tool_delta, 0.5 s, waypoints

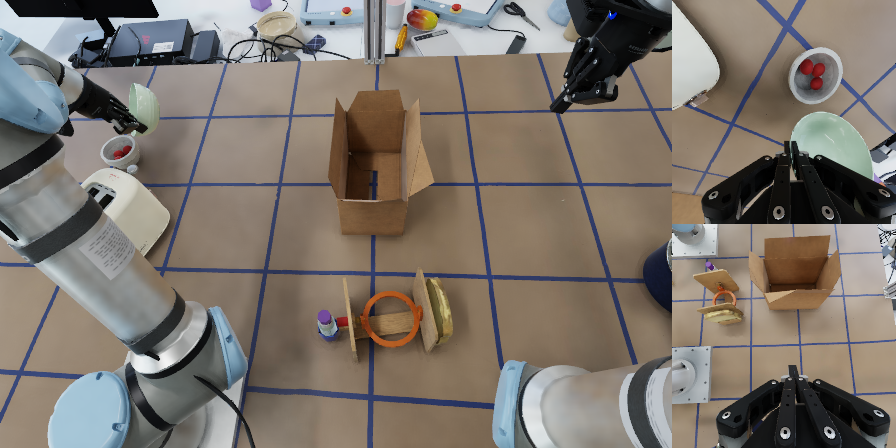R 326 464 467, -26 97 2, 8 0 100, 0. L -543 656 674, 26 92 28, -54 -10 84, 6. Camera 775, -7 87 49, 100 8 0

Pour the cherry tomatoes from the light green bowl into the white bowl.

R500500500500500500499 L483512523495539506494
